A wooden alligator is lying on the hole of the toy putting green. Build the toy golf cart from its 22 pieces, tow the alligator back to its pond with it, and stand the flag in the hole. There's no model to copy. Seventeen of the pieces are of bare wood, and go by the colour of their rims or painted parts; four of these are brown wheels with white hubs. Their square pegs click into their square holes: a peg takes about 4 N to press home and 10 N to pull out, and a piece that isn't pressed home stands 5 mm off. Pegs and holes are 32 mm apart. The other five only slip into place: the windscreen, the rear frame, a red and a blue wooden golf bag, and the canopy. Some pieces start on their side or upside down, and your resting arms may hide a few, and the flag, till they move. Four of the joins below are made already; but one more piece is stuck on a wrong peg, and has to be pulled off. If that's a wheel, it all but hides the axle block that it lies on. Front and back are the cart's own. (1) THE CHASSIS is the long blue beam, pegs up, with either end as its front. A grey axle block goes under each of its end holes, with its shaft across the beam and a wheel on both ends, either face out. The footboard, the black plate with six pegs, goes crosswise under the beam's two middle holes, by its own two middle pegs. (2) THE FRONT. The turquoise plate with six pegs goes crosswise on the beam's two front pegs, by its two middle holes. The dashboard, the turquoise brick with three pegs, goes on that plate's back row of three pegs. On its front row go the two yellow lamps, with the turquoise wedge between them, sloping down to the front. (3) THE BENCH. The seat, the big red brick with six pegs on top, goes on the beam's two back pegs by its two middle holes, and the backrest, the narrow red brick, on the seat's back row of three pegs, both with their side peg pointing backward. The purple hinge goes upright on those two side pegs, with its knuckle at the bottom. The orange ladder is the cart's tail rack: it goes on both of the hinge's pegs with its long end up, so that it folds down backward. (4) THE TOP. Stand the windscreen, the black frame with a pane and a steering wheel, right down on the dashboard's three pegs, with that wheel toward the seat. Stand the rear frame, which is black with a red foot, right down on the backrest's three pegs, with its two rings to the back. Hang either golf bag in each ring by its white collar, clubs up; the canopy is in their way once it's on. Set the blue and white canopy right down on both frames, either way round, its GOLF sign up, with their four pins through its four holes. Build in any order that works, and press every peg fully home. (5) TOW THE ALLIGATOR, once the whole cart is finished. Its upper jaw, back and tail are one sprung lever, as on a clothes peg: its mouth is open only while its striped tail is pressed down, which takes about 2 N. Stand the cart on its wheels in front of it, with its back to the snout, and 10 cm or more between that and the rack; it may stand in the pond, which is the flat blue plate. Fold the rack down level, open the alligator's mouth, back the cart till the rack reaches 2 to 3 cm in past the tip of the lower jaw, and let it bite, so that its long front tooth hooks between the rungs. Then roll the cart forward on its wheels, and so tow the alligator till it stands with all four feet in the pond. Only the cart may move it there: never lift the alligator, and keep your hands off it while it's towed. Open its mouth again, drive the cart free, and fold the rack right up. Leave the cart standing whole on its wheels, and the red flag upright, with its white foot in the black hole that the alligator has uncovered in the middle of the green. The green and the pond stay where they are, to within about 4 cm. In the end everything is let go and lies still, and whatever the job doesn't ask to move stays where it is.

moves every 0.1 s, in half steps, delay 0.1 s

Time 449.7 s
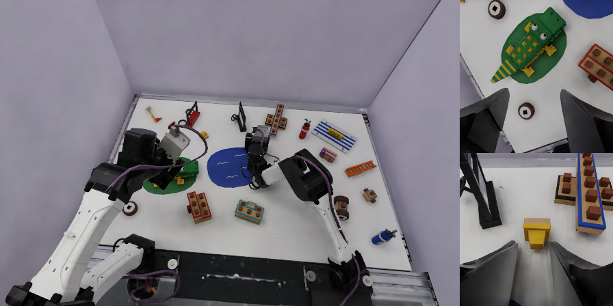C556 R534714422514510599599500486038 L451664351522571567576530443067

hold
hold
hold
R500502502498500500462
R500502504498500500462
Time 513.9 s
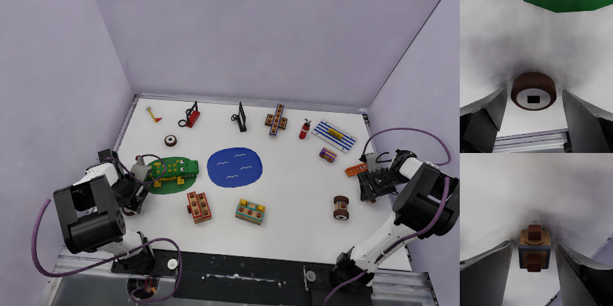C556 R637718354494597524596499529051 L412717340505599512592500460071

hold
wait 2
R498500498500500500460 L500500500500500500460
R498500498500500500460 L500500500500500500460
R500500498500500500460 L500500500500500500460
R500500498500500500470 L500500500500500500460
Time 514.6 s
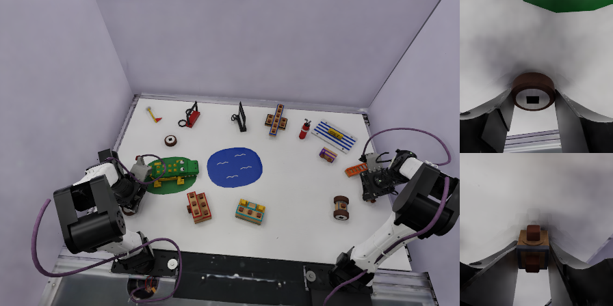C556 R637718353493597524596499529031 L412717340505599512592500460052

R498500498500500500470 L500500500500500500460
R498500500500500500470 L500500500500500500460
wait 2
R488470503502504502490 L510470503502500496490
R475440507504508504490 L519440508503500492490
R452432519505516511490 L540432520508498485490
R430432535509522513490 L557430536514498477490
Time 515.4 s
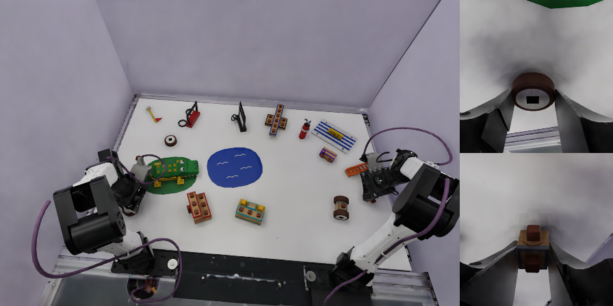C556 R636714353493597524596500526031 L413714340507599512592498460052

R411446543508524519490 L572442540517496472490
R424470530506520519490 L564460525511496475490
R426470531506524521490 L565458529513494473490
R426466535508528519490 L567452535515492471490
R413458543510528521490 L576446544519492470490
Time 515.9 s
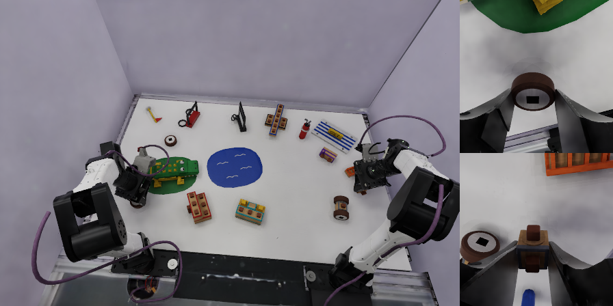C556 R623708358489596526599507515031 L423709345520596519591488461052

R428462539510522517490 L560450538517494476490
R428462539510524519490 L564450539517494474490
R427460541510528519490 L566448543519492472490
R415456545512530521490 L575444550521494468490
R427460541512522519490 L561448547521494474490
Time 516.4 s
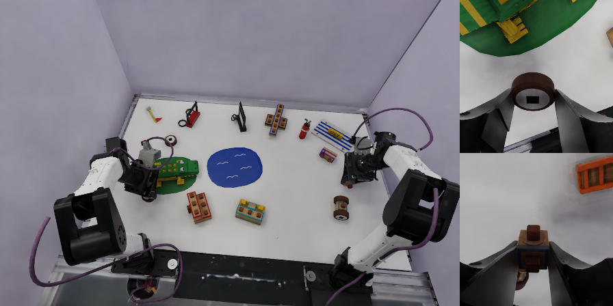C556 R610703363485594530599515502031 L434705349533591525590477462052

R429458543512524519490 L561444553523494474490
R429458547512526519490 L565442555525494472490
R416454554514528522490 L576438560527494469490
R429458547514522518490 L561442555525494472490
R431454549516524518490 L563442553525494472490
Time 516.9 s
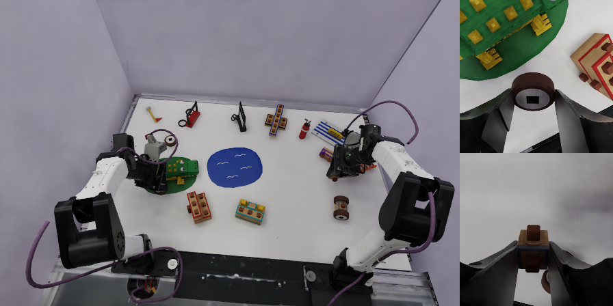C556 R596699368481592534597524489031 L444700355545583533587468462052

R430452553516526518490 L567442553523494470490
R417448560518530520490 L579438554526496466490
R434454553516524516490 L564444545523496472490
R434452553516526516490 L564446545523496470490
R434450557516528516490 L568446543521496468490
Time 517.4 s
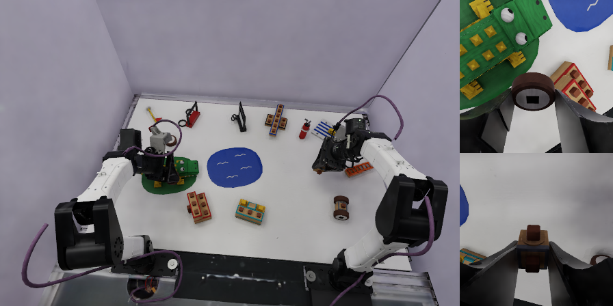C556 R584695372478590538592532477031 L453695361554573542584460462051

R421446562518530518490 L580444545524496464490
R436454554519524514490 L565448537521498470490
R438456554517526514490 L564446541521496470490
R438454556516530516490 L566440545523496468490
R425446563518532516490 L579436549526496466490
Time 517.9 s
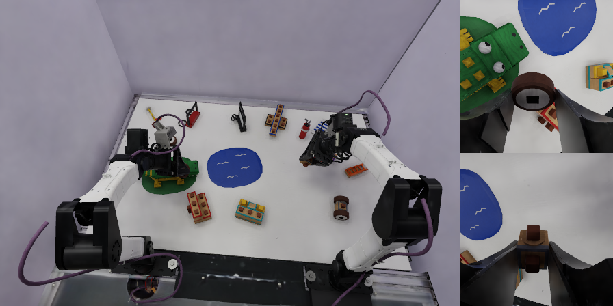C556 R572690377476587543586540468031 L462691366561563548579452462051

R438454558519524514490 L565444537523498470490
R438456558516526516490 L564440541523498470490
R438460558514528516490 L566440543523496468490
R423458562514532518490 L577436548526498464490
R434468555513524513490 L564446539521498472490
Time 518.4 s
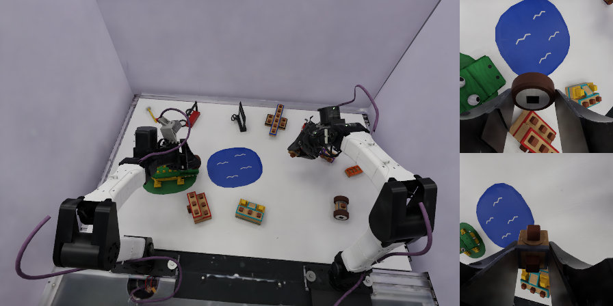C556 R558682383475582551577549458031 L474686372570547554571443458051

R436474556512526515490 L560444542521496470490
R436474558510530515490 L562438545523494468490
R423468564512532517490 L571436548526494466490
R436470558512526515490 L558444540523494472490
R436470556512528515490 L556438544525492472490
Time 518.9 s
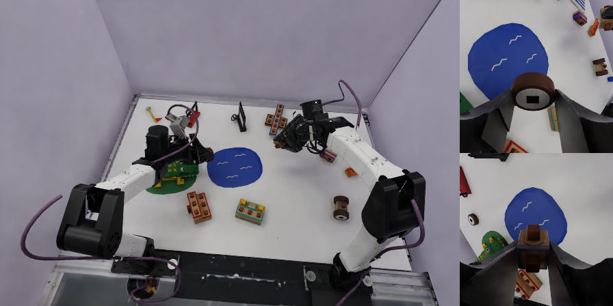C556 R545678389475579556567556451031 L485682377575533557562436455051

R438470558512530515490 L558432546527490469490
R421466564514534518490 L567430549528492465490
R434474551512526515490 L554436540525492470490
R435474549512528515490 L554428540525492468490
R440472554512530515490 L556416544530490467490
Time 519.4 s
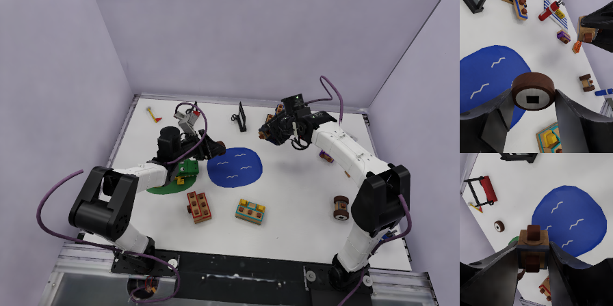C556 R533674394477576561555562444031 L494680383577520561555432452051

R433466559512530517490 L562414545530492465490
R435472549510526515490 L556416542530492467490
R460486534507520509490 L550410543529492471490
R483498524506516505490 L544408543529492473490
R498504518504512500490 L542414539525494476490
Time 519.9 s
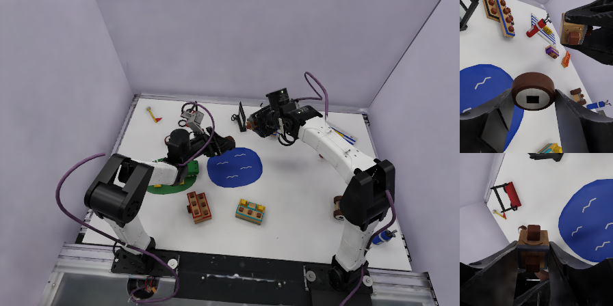C556 R523669400479571567543568441031 L503677388577507563549429449051

R498506518504508500490 L537424532522494480490
R496506516504506498490 L532432525520494482490
R494506515 L530434523518496484490
R495504514 L528436523518496484490
R493500511 L528438523518496484490
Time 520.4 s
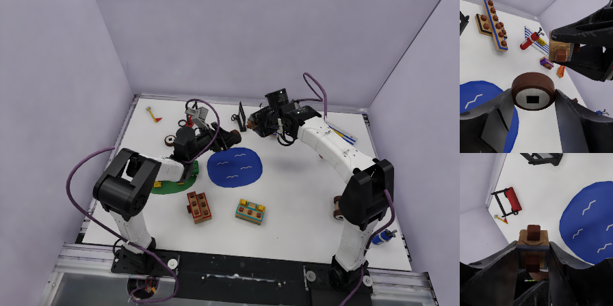C556 R524670401482572567542567439031 L507674391577502564546429447052

R493492509 L528438521518496484490
R493486509506500503490 L524442517516496484490
R495488508 L519440514516498486490
R498492504 L515440512516498486490
L513440511515498488490
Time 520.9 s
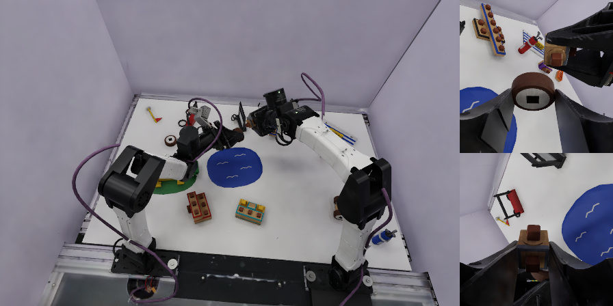C556 R523669402482570569541569441031 L509674393576500565545429447052

R500504498 L513442509515498488490
R500504498 L513444509515498488490
R500504498 L511450507513498489490
R500504498 L508466503509498493490
R500504498 L502484502
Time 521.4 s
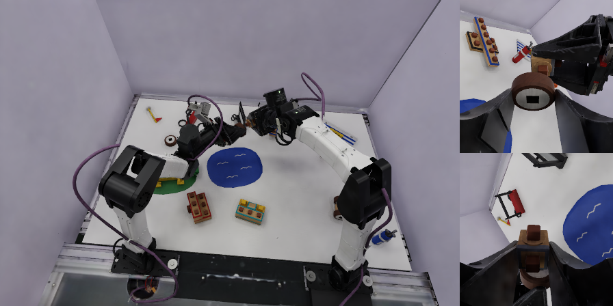C556 R523669402482570569541569441031 L511668394576492565542430442051

R500504498 L500496500
R500504498
hold
R500504498
hold
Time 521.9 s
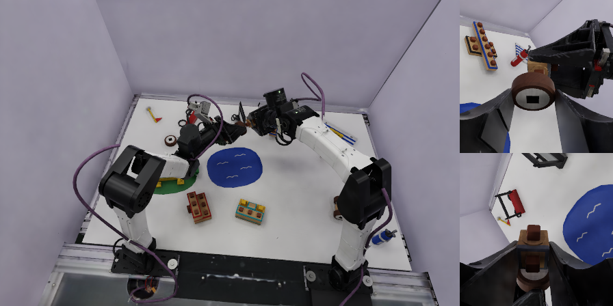C556 R523669402482570569541569441031 L511667394575492566542430443052

L508494501
L518488502
L516490502
L510498503
L500510502
L498514504494498503490
L498512504494500503490
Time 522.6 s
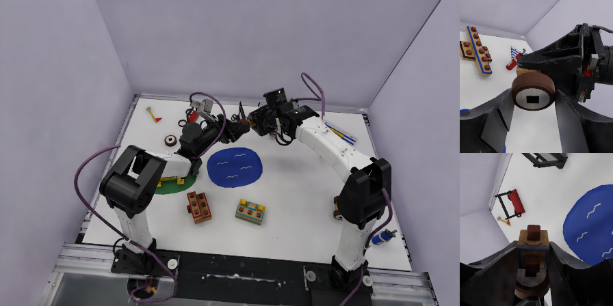C556 R523669402482570569541569441031 L514664394575489565541431441052

L498512502496500504490
L498510502
L498508502
L498506502
hold
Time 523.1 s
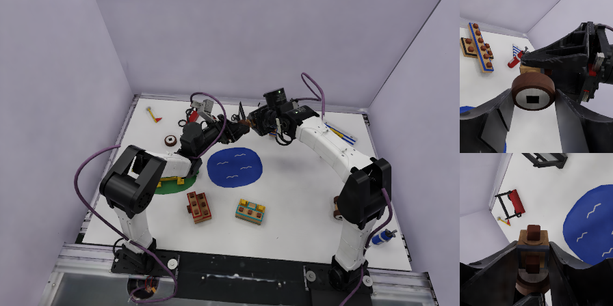C556 R523669402482570569541569441031 L514666394575492565542430443052

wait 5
L498502504500502496490
L493504507499502494490
L495502506499504494490
L493500505
L496492504
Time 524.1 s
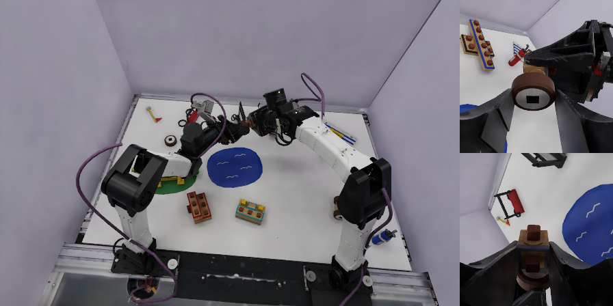C556 R523669402482570569541569441031 L513667395576493565541429443052

L496490502
L498492502
L496494502
L496494502
L498496502
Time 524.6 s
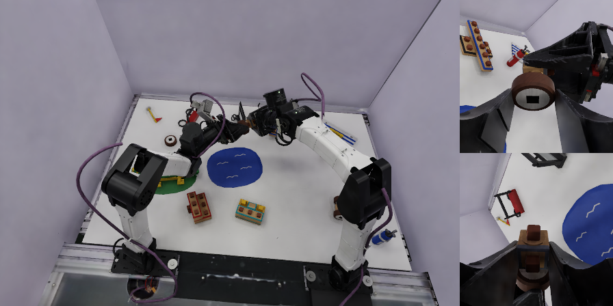C556 R523669402482570569541569441031 L513666395576491564540429442052

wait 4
L504502496
L507502491
L507504493
L505504492
L503504494
L503504494
L503504494
L503504494
L503504494
L503504494
L501504494
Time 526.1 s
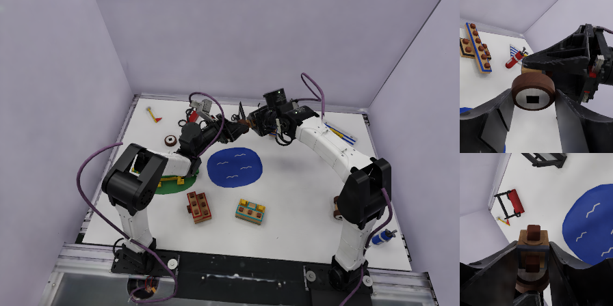C556 R523669402482570569541569441031 L513666395576489564539429442052

L500506496
L498506498
hold
hold
hold
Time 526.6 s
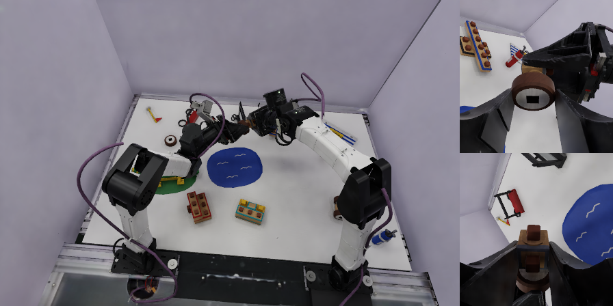C556 R523669402482570569541569441031 L513667395576490564539428442052

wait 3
L496496502
L494496503
L493496505
L496496504
L498496502
L498496502
L498496502
L498494502
L498496502
L498496502
L498496502
L498496502
L498496502
L498496502
L500496502
L500496502
L500496500
L500496500
L504496498
L507496495
L506496497
L506496497
L504498496
L504498496
L504498496
L504498498
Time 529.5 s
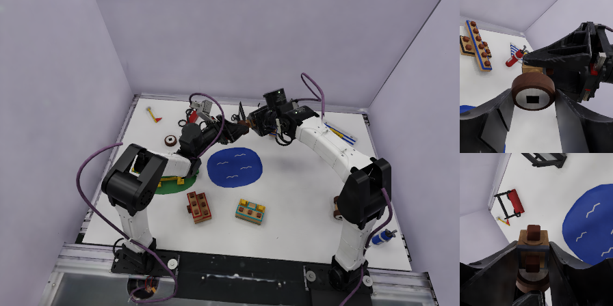C556 R523669402482570569541569441031 L513666395576490564539428442052

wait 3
R496500498
R492500495500498500490
R491500493
R487500493
R487500493500496500490
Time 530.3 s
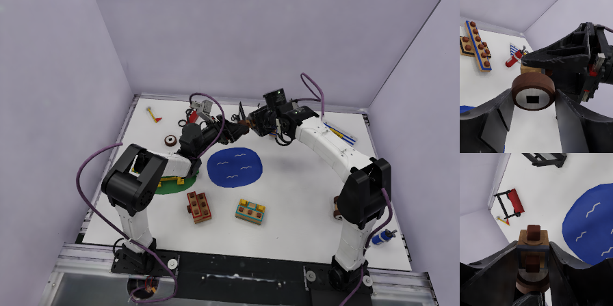C556 R523669402481570569542569441031 L513666394576490564539428442052

R487498493
R490498495
R492498495
R494498495
R494498497
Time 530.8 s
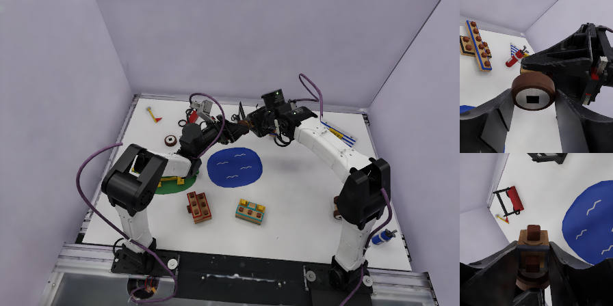C556 R522669401481570569542569441031 L513666395576490564539428443052

R496498498
R496498498
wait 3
R491498493498496502490 L504500500
R483500488498494504490 L506498503
R468500479495488508490 L510498503
R455500467493482509490 L514496503
R442500458491476511490 L518494504502502500490
R427500446488472515490 L522494504
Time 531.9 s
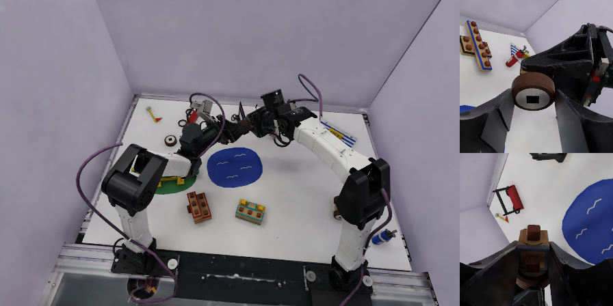C556 R521669401480570568543569442031 L513666395576491564540428443052

R429500446488472515490 L520494504
R433502449489474513490 L520494504
R435500451489474513490 L520494504
R435502451489474513490 L520494504
R450500463491480511490 L516496504
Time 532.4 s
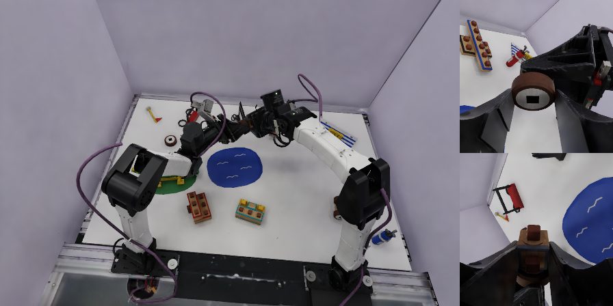C556 R521669401480570568542569442031 L514666395576492565540428444051

R461500470493484507490 L512496503
R470500479495488506490 L510498501
R474500481495488506490 L510498501
R479500486496492504490 L508498501
R485500488498494504490 L506498501
R489498491498496502490 L504498500
R494498495 L502498500
R498498498500498500490 L502500500
R504498502500500500490 L500500500
R506498503500502498490
R504498502
R504498502
hold
R504498502
R504498502
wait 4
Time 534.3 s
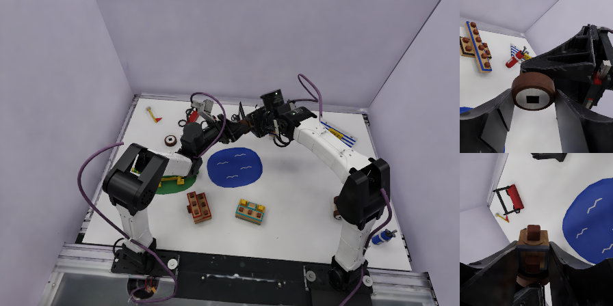C556 R521669401480570569542569442031 L514666395576490564539428442051

hold
hold
hold
R500504500500500500514 L500504498
R498506500500500500508 L500504498
R500504498500500500507 L500504498
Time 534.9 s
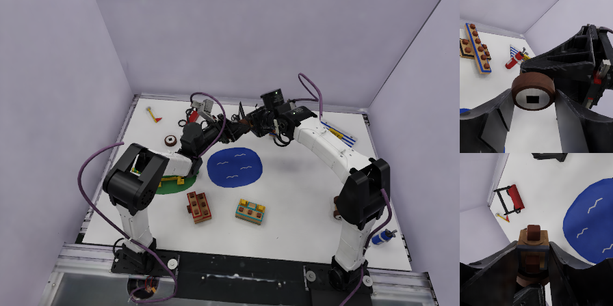C556 R521669401480570568543569441040 L514665395576488563538429441051

R500502496 L498508502
R501498494 L498514504494496503490
R501494494 L498514504492496503490
R501496494 L498514504492496503490
R501496494 L498514504494496503490
R501494494 L498512504494498501490
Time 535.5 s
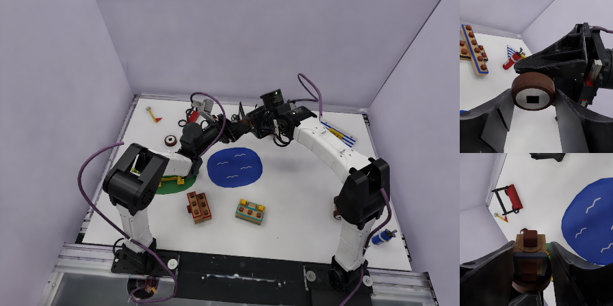C556 R521670401481571568543568441039 L514665395577489563538429441052

R501494494 L498506504
R501494494 L498504502
R500494496
R500492496
R498486498
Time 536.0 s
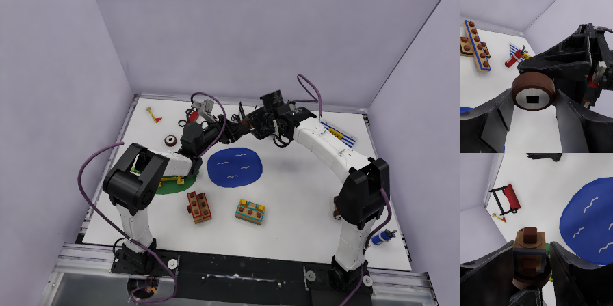C556 R521671400481572567543568440039 L514666395577490563539428442052

R500486498
R500486498
R498486500
R498488502
R498492502
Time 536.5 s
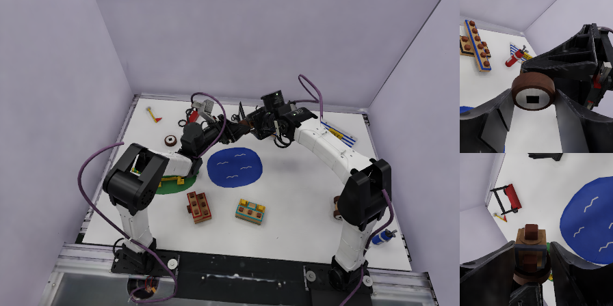C556 R521670400481571568543568441039 L514666395577491564539428442052

R498496504
R500496504
R500496504502500500461
R500496504502500500461
R500498502500500500470
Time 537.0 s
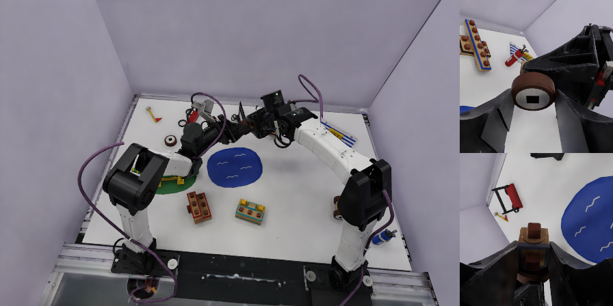C556 R521669400480570568543569441031 L514667395577491564539428443051

R500498502500500500470
R500498502500500500470
hold
hold
hold
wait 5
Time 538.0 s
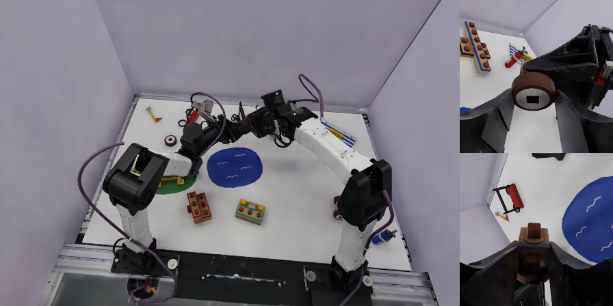C556 R521669400480570568542569441031 L514666395576490564539428442052

hold
hold
L500502500500500502523
L502504500498500502523
L502504500498500502522
hold
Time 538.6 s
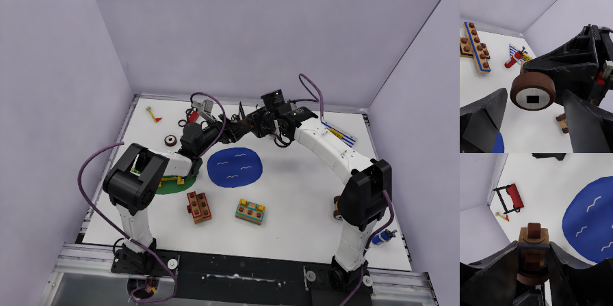C556 R521668400480570569542569442031 L514666395576490564539428442074

L476504483
L451504467
L451502465
R500504500505486492490 L438498481495496510500
R500504500511474487490 L432502501490492517500
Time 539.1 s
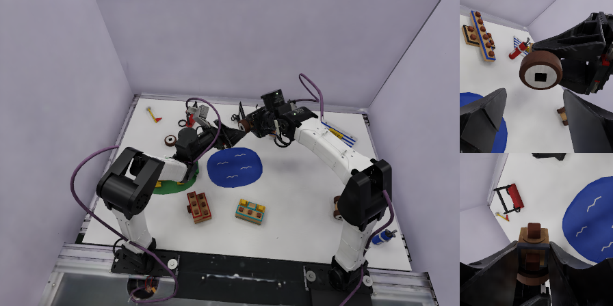C556 R521668400480570569543569442031 L508668391576493565541427445074

R500504500511474487490 L445512502488494517500
R500504502516468484490 L441538510479492528500
R500504500518464482490 L442562516470492535500
R504504498516470486490 L452560513473494531500
R506500501518468484490 L446550520474492534500
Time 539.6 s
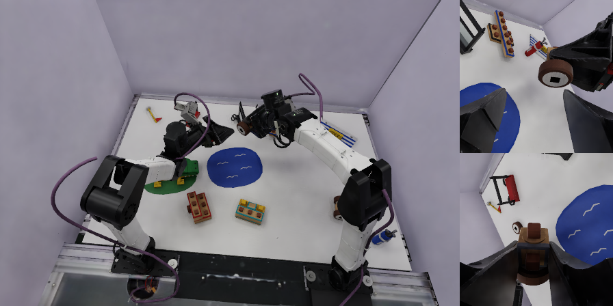C556 R520670400474568569559568455031 L496672394570510570553427457074

R504494500522464482490 L441542524474490534500
R504488498520470486490 L454526519481494528500
R502488498524468484490 L444530520479492530500
R504484496526464483490 L437538522476490536500
R504482498524470486490 L448530517481492530500
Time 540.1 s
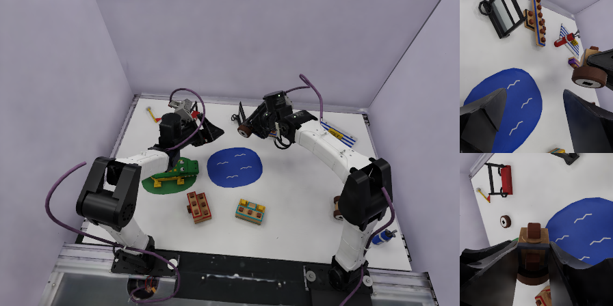C556 R520672400469565569572564472031 L488679397564530571566431470074

R504478498528468485490 L437534522477490532500
R504478500530466483490 L431548521472488535500
R504480498526472487490 L444542516477490530500
R504478500528470485490 L435554521472488533500
R504478500532468483490 L430568517466488537500
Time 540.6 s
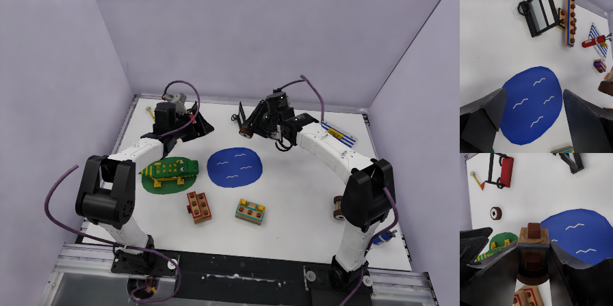C556 R520671401464561570581558491031 L478682402552546572578440482074

R504480498528474487490 L442558516471490531500
R504478498530470483490 L432558517470488535500
R504476500534468481490 L426560514466488537500
R504476500530474487490 L440550512473492531500
R504478498532472485490 L430554513468488533500
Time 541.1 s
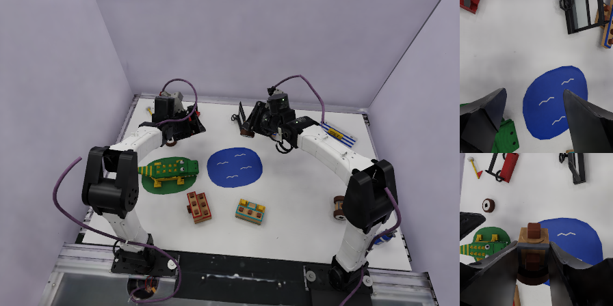C556 R520672400459557571587548512031 L467689408537564567588453497074

R504476500534470483490 L425560508466488537500
R504476500530474487490 L439548508471490529500
R504474500534472483490 L429552509468490533500
R504474500538470482490 L421558504464488536500
R504476498531476487490 L437546505471490529500
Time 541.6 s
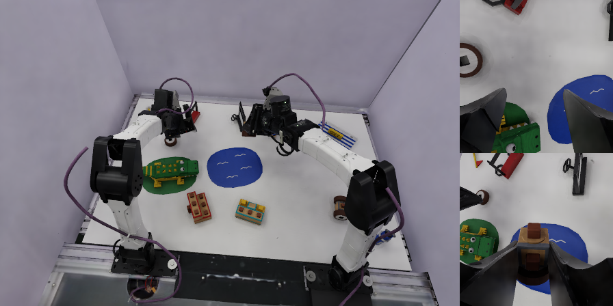C556 R520672401454552572588536531031 L458696412521578559594467509074

R502476500534476485490 L431550503469490531500
R502474502533476487490 L432550495467490531500
R504474500533476487490 L434542501469490529500
R504474498531478487490 L438540498471490527500
R504472498529480489490 L443538488471492525500
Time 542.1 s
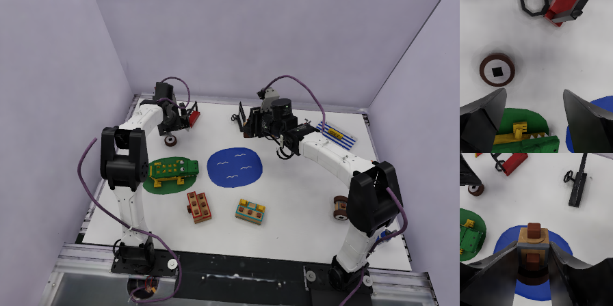C556 R520672401449548572586522546031 L448702417505587550597483519074

R502472498527484493490 L451532489475494524500
R502474498523486494490 L457528489478496520500
R502476498521488496490 L461526486480496518500
R502478496519488496490 L463524486480496516500
R502480496518488498490 L463522488480496514500
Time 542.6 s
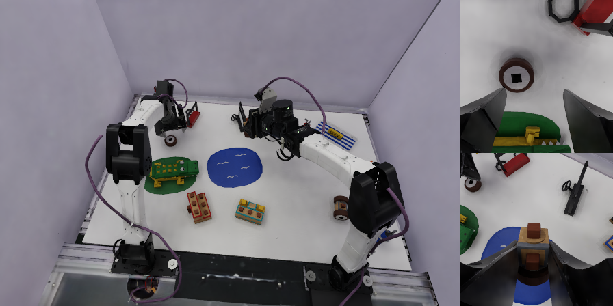C556 R519671402447544572584513553031 L443705418496590543597493524074

R505480494514490499490 L469518489483498512500
R505478494525486493490 L473516485485498508500
R504476496533480487490 L480514482487500507500
R504476496542474480490 L484512482489500507500
R502474498546470479490 L484512484489500507500
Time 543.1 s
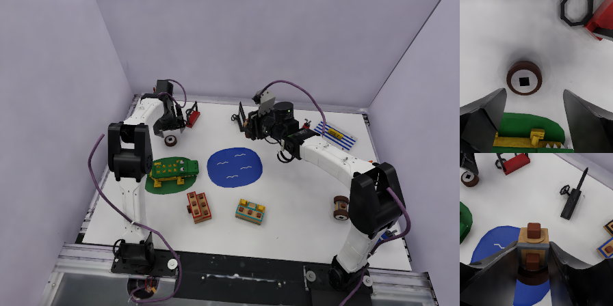C556 R520672401445542572581504559031 L441706419493591540597496525074

R502472498551470477490 L484510484489500505500
R502470498553470477490 L487510487489502505500
R502466498555470476490 L489508491494500503500
R502464500557470476490 L494504495
R502464500559472476490
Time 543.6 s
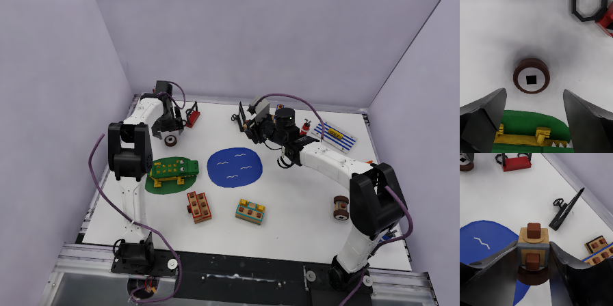C556 R519673401439535571567475570031 L439708417490593536597500525074

R502464498559472476490
R502464498559474476490
R502462498559474478490
R502464496559476478490
R502468496559476478490
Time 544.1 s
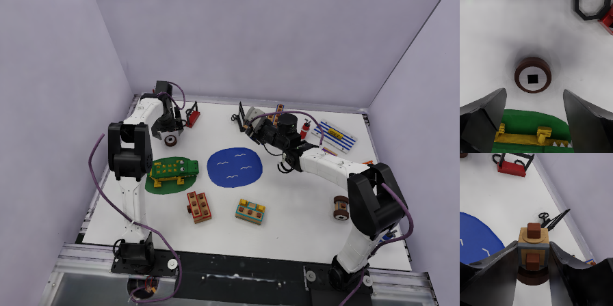C556 R519672402433527570552449569031 L439708417490593536597500525074

R503470494559476476490
R500472496559476476490
R502478496559478476490
R503486494557480476490
R501496494557480474490
